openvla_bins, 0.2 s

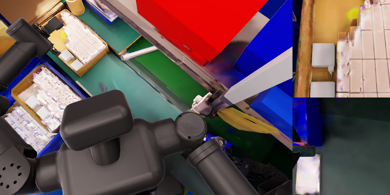R 418 335 903, -25 13 96, -52 82 -25, 15. L -500 -268 958, -15 -6 99, 69 71 15, 72. Camera 1056, 0 -25 -97

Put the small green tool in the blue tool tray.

137 112 137 147 120 137 0 128 128 128 128 128 128 171
